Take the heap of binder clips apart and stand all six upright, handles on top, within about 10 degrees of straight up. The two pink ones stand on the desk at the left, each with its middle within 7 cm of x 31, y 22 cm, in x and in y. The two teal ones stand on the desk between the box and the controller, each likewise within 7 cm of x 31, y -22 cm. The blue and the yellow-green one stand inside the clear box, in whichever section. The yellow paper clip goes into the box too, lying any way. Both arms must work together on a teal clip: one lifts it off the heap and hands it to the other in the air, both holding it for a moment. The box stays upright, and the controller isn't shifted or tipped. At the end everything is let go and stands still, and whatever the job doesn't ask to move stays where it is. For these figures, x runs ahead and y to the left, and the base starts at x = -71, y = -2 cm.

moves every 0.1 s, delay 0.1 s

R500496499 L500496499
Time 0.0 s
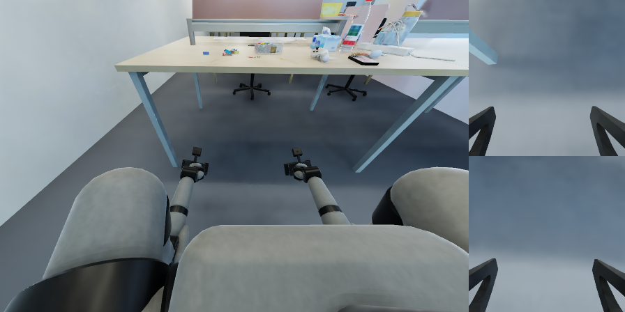C545 R588656386512566574598480502089e577603269 L446656385486565575598522499089e457603268

R498493499 L499494497
R498484497499500501500 L500485496498499499500
R497479495498500501500 L500482492497499499500
R498473494498500501500 L501474492498500498500
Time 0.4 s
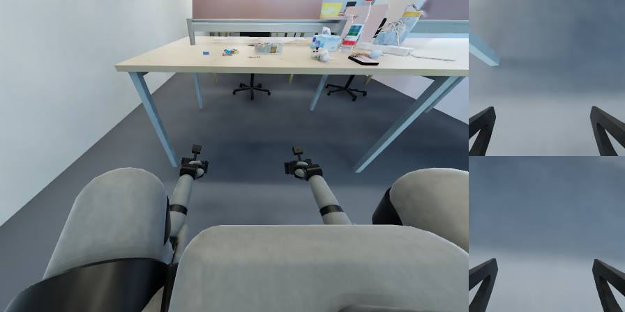C545 R587652385512567574598480503089e578603268 L447650385486565574598522499089e456603267

R498471493497500501500 L500473490497500498500
R498470493 L499473490497499498500e502502497
R497469494498500501500e500500500 L500473491497499498500e503502499
R498469494498501502500e499500502 L502473491497499498500
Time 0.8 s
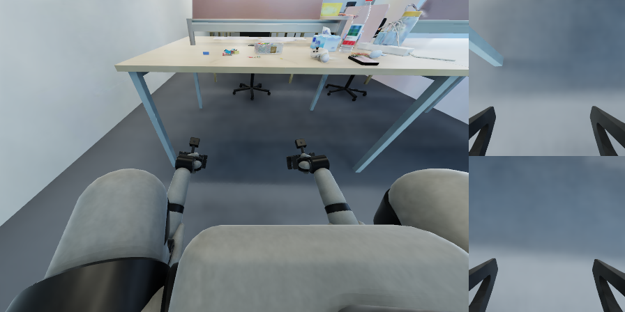C545 R586639383511569571598481504089e580602267 L447638382487568572598520498089e455603266

R497470494498501502500 L503471492497500498500
R494469495498500502500 L502469494497500498500
R494466496498499502500 L502467495
R496465497 L502467494498500498500
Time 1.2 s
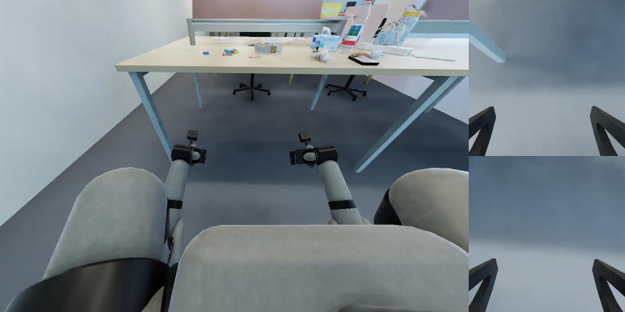C545 R585628379510573568599483503089e581602268 L448626379488571569598519498089e454602267

R496466497499500501500 L502469493497500497500
R496468495498500502500 L501468494498500498500
R495465496498500502500 L502467495498500498500
R494464497 L503468494498500498500
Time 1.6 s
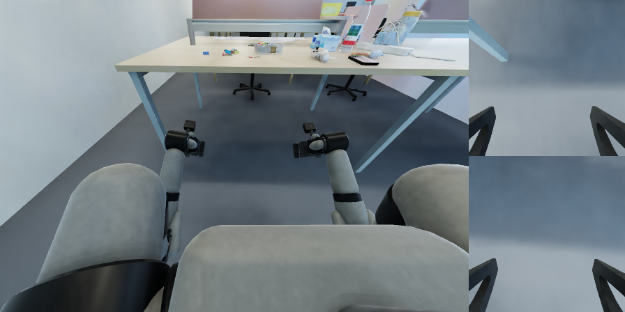C545 R585614377510575566599484503089e582599271 L449613376488573567599517498089e452600271

R493465498499499502500 L503467495498500498500
R494466497498499502500 L501466494
R503466495499499500500 L495467493500501500500
R505477496498502499500 L496478494497499500500
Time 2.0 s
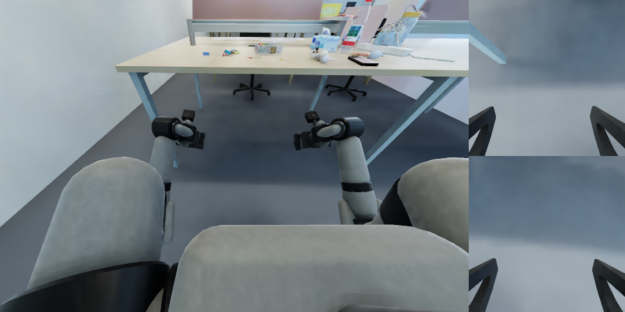C545 R581602375506575565599488505089e585594276 L451601375492574567599514496089e448595275

R499476496497501500500 L499478494498500499500
R496483496497501501500 L500484494496498499500
R496478495497501501500 L500481494497499499500
R496483496 L500483495496498499500
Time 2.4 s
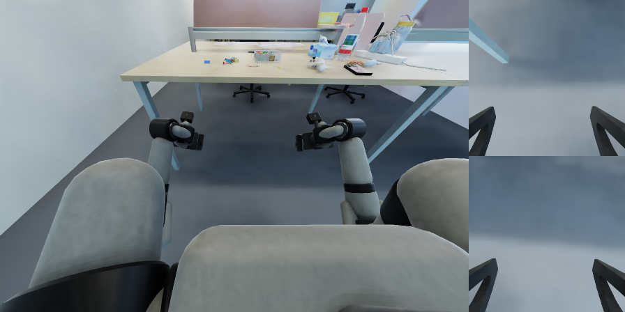C546 R580602371507576564599487503089e583593272 L448601371493575566599513496089e444594272

R497477496497500501500 L500478493496498500500
R496471496499498501500 L500474492499501499500
R497477497497501500500 L500480492496499500500
R498476496499500501500 L501478494498500499500
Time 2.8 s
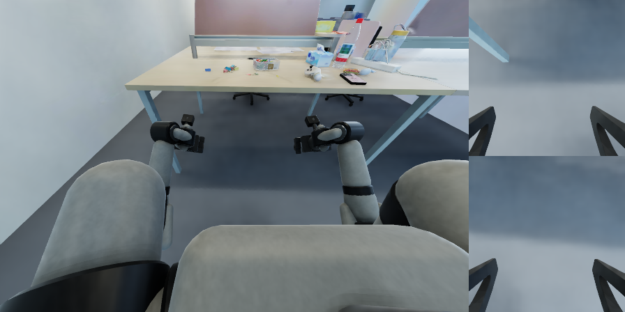C546 R582608370506577563599489504089e585598271 L452607370494576565599512496089e448598271

R498482495497501501500 L500484494495498499500
R496478495498499501500 L501480493497500499500
R496482497497501501500 L501484494496498499500
R497477495496501501500 L500480493497499499500
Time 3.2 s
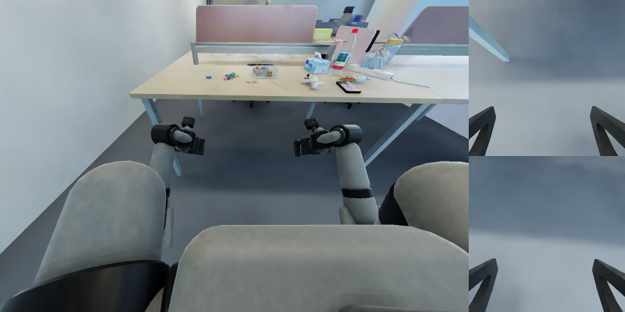C545 R583607371505579562599489505089e587595272 L454606371494577563599511496089e450595272

R496482496 L500484494496499500500
R497478495497501500500 L500479493496499500500
R497471495500499501500 L500474492499501499500
R497478496497501501500 L500480493496498500500
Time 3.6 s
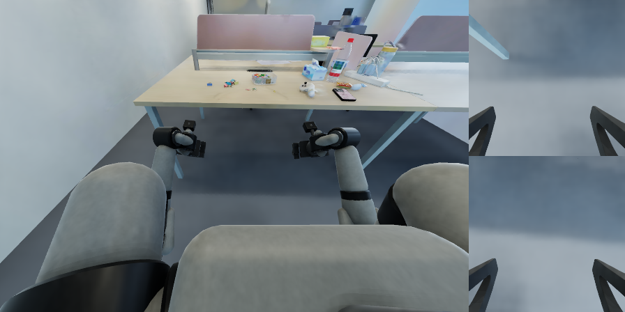C545 R580612368504580560599491505089e584598270 L452611369495579562599510496089e448598270

R498475496499500501500 L500478493498500499500
R497482496497501500500 L501483494495498499500
R498480495497500501500 L501481493497500499500
R496482497497501501500 L501484494496499499500
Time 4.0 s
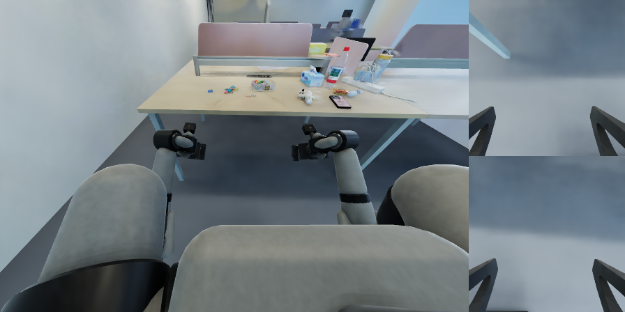C545 R578614367504581559599491505089e582598268 L452612367495579561600509496089e448599268

R497477495497501500500 L501479492495498499500
R497472494499499501500 L501473492499501498500
R498478495497501501500 L500479493496499500500
R499475496498500501500 L500477494498500500500
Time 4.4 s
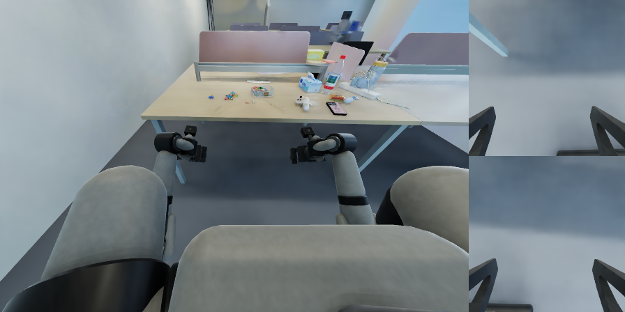C545 R576615363503582558600493505089e580598265 L452614364497581559600507494089e447598266

R498481496496501500500 L499483494496498500500
R498478496498500500500 L500480493497499499500
R498483496497501500500 L501484493496499499500
R497477495496501501500 L500479492495498500500
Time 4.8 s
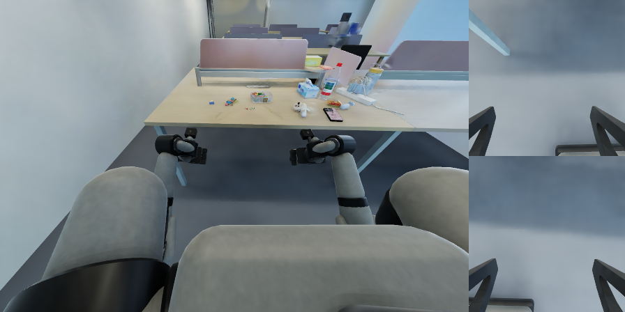C545 R581621366503583556600493505089e585602268 L457620366497582558600507496089e453602268

R496471495499499502500 L501473492499501499500
R497478496497501500500 L501479493496499499500
R499476495498500500500 L501478493497500499500
R497481496496501500500 L500483494495498500500
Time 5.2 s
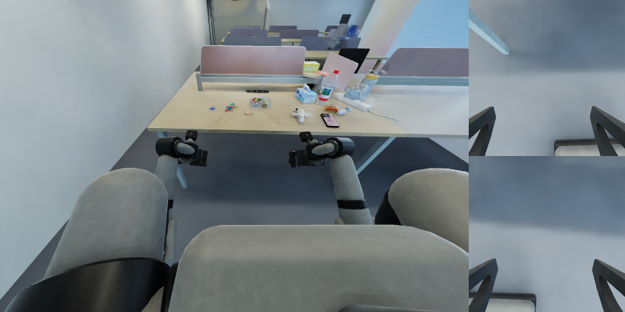C545 R578622362501584555600495506089e583602265 L456621363498583556600506495089e452602265

R497478495498500501500 L501480493497500499500
R498483496497501500500 L500485493496499500500
R497478495496501501500 L500479492496498500500
R496471495500499502500 L501473492499500499500
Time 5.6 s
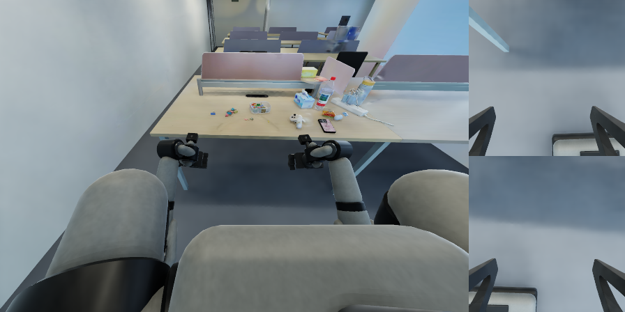C545 R575624361502585553600495504089e579602264 L454623362499584554600505494089e449602265

R497477495497501501500 L500479492496499499500
R497476496498500501500 L501476493497500499500
R497481497496501500500 L500483494495498500500
R497477495496502500500 L500479492495498500500
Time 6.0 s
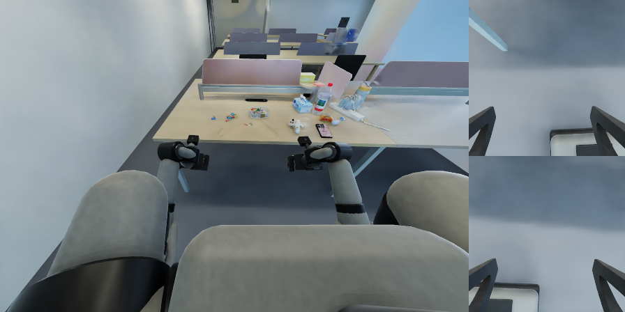C545 R574624362500586552600497505089e579600265 L455623362500585553600503495089e450600265

R496472494499499502500 L499473491498500499500
R497477495496501501500 L500479492495499500500
R499475496498500500500 L499477493497500500500
R499481496496502499500 L498482494495498501500
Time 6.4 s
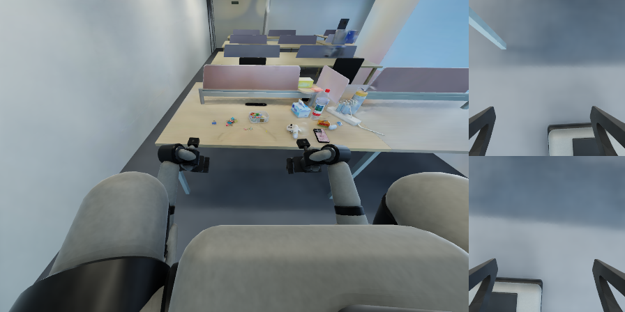C545 R576629353499586550600499505089e582604256 L459628354502586552600502494089e453604257

R498478495497500500500 L499479493497499500500
R496483495496501501500 L500484493496498500500
R497476495496501501500 L500478492495498500500
R497472494499499502500 L501473492498500499500
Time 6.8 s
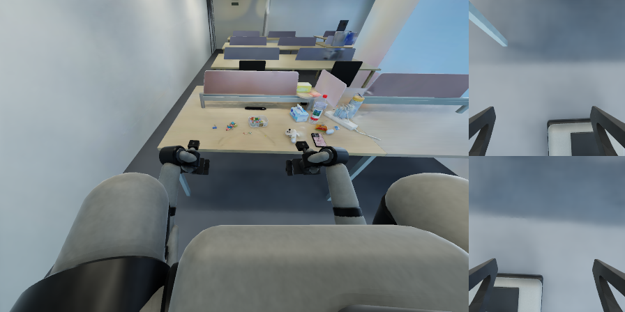C545 R574631356499587549600499505089e580604260 L457630356501587550600502495089e452604260

R497477495497501500500 L500479492496499500500
R498478494496499499500 L502480491495501500500
R496476492496496500500 L502477490495503500500
R495481489496491500495 L505483487495509501500
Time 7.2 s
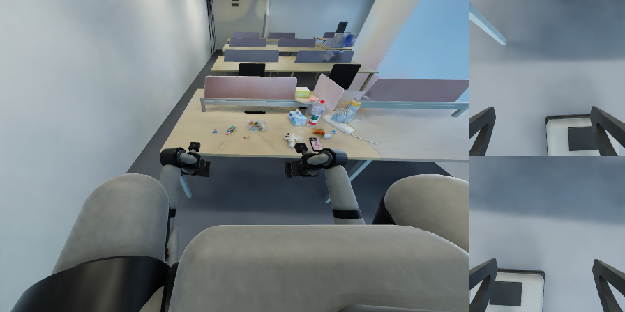C545 R572630351497588547600500507089e580601256 L457629351503588548600500494089e450601256

R496486489496486499495 L506489485496514501500
R497494488497482498492 L505495486497517502495
R496495490499480498493 L507497488498519501495
R496498489499480498492e545463495 L508498488499520501492
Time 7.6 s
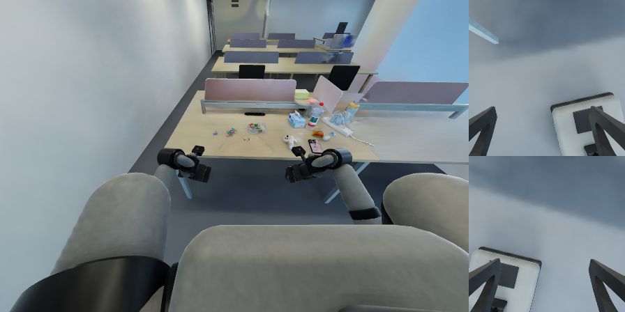C545 R572632349488591540596501527080e596595258 L463632349510590541596501474086e440596258

R497499489499480498492e542458498 L506498488499520501492
R499498490500480497492 L507498487499520501492
R501498490500481497493 L506498488499520502493
R500497490500481498492 L505498489499520502492
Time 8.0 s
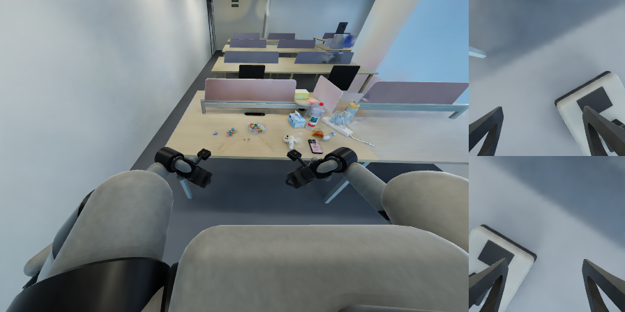C545 R569633344477591534584501554068e612579257 L468632344522591535585500447073e424580257

R499498490499480498492e524449507 L504497490499520502494e476451509
R500498490499480497492e518451508 L504496490500520502493e482454509
R503496493500481497492 L502496491500519503495
R503496494501482497492 L503497492500518502493
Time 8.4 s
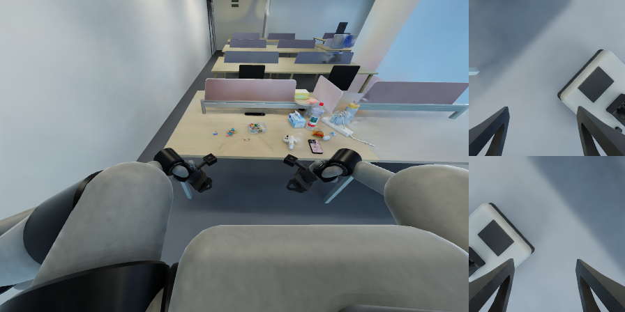C545 R566633338469592525568503574058e620563259 L472633339530592527568499426063e416565260

R500498492500485498493 L507497492499516500495
R498498493499488499500 L504497494500512501500
R498497496500489500492e502481504 L504497495500510501495e498481505
R499498496500490500493e502481504 L505498495499510500495e499481506
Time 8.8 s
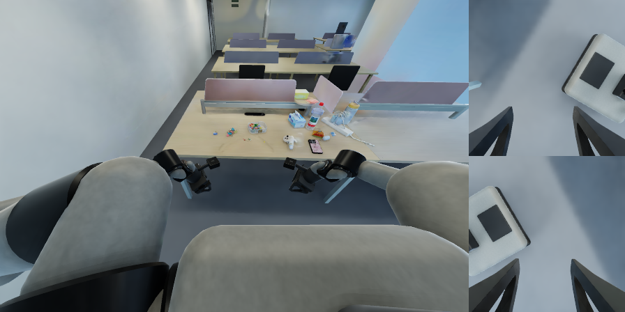C545 R565632335466592517548502588046e623554259 L474632336533592519548501412055e414557261

R503498498500491498500 L501496498500510501500
R505498502501494498500 L496497503501505502500
R501499499500495500500 L500498499500504500500
R502501496500495499500 L502501495499505500500
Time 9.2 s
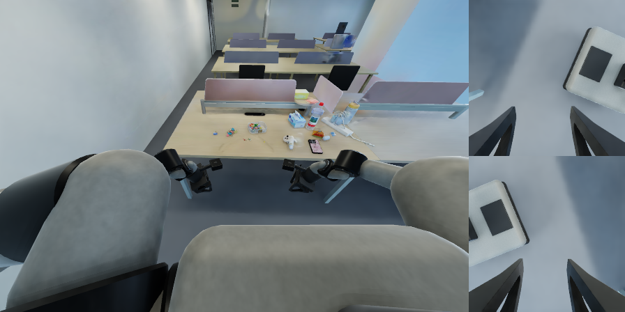C545 R564631333464592513537501593041e623550260 L476631334535593515537501407051e413552263

R503500499 L500500497500503500500
R503499500e500492503 Le500492503
Re499493503 Le501493503
R504499504 L498498503
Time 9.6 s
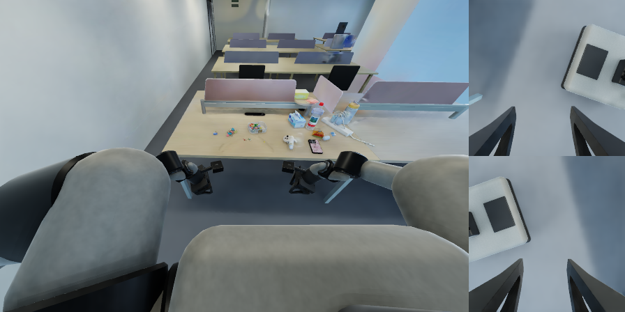C545 R564632331464593511533502594041e623549260 L477632332536593512533500406051e413550263

R505499506 L498498504
R503499504 L498499503
R501499502
hold
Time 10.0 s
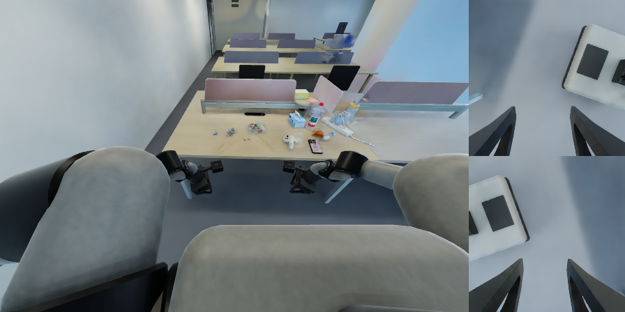C545 R565632332465593511534501594041e623548261 L476632333535593513533500406051e413550263

hold
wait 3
B505500500
B510499500
B515499500
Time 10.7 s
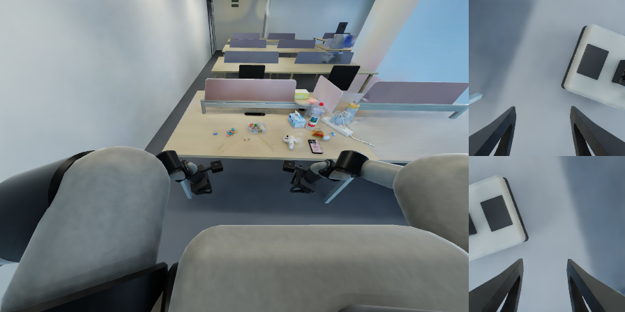C545 R565632333465593512534500594041e623548261 L476632333535593513534500406051e413550264

B518499500
B519499500
B519499500
B519499500
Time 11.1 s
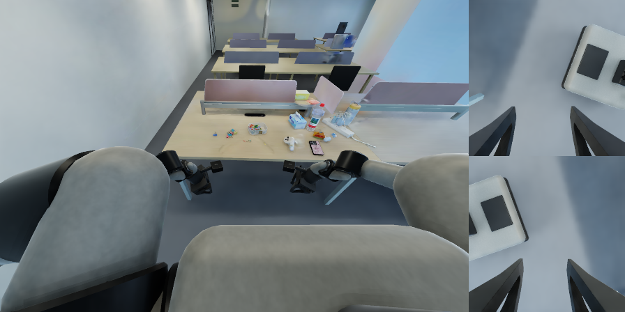C545 R567633330465593512534500594041e626549258 L478633330535593513534500406051e416551260

B518498500
B518498500
B518498500
B519499500
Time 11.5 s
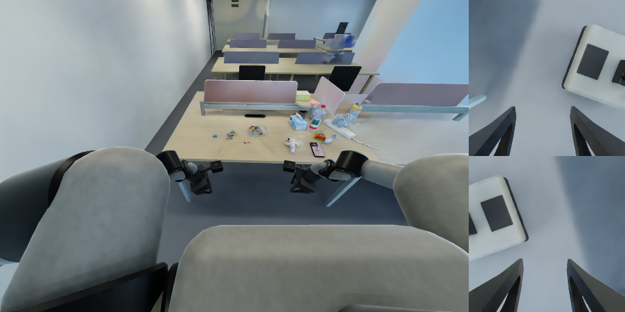C545 R563632334465593512534500594041e621548262 L474632334535593513534500406051e411550264

B519499500
B519499500
B519498500
B519498500
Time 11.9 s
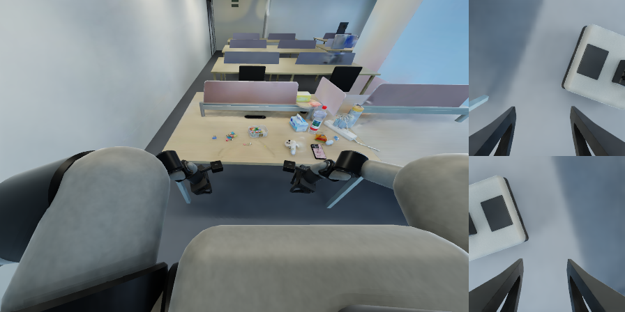C546 R564634330465593512533500594041e623551259 L475635330535593513535500406051e413553259

B518498500
B518499500
B518499500
B519499500
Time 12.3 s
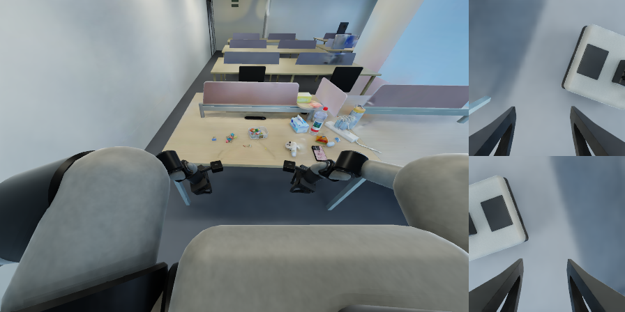C545 R563632334465593512533500594041e621548262 L473632333535593513534500406051e411551263

B519499500
B519498500
B519498500
B519498500
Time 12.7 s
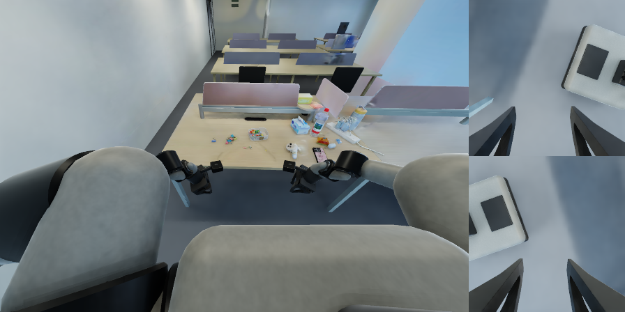C545 R564632335465593512533500594041e623548263 L475632335535593513534500406051e412551264

B518498500
B518499500
B518499500
B519499500
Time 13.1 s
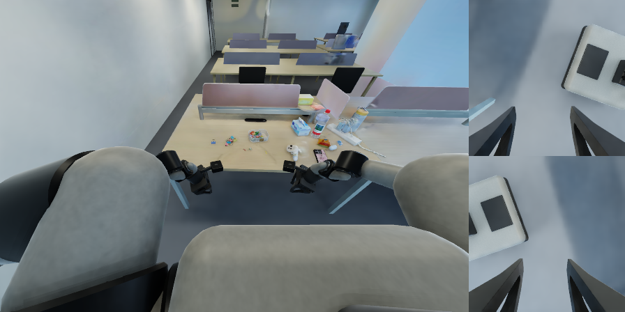C545 R563631339465593512534500594041e621547266 L474631339535593513534500406051e411549269

B519499500
B519498500
B519498500
B519498500
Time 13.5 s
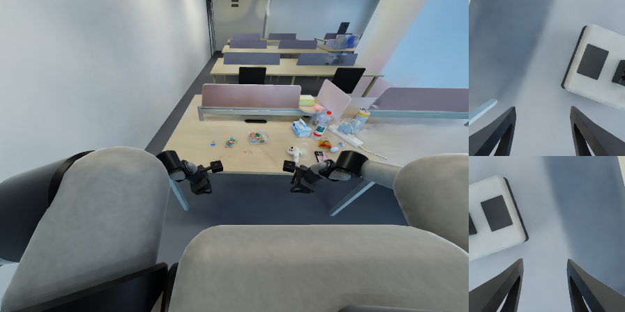C545 R561634335465593512534500594041e619550262 L472634335535593513533500406051e409552266

B519498500
B518499500
B518499500
B518499500
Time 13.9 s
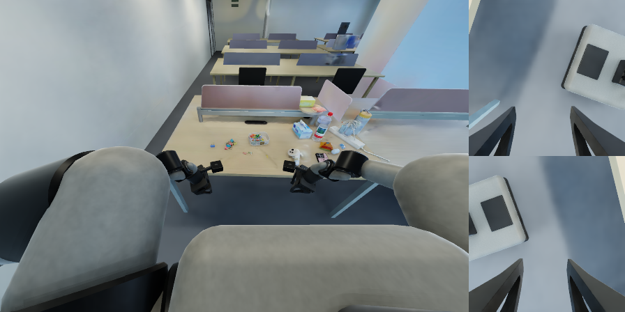C545 R558635330465593512534500594041e617552258 L469635330535593513534500406051e406554260

B518499500
B519498500
B519498500
B519498500
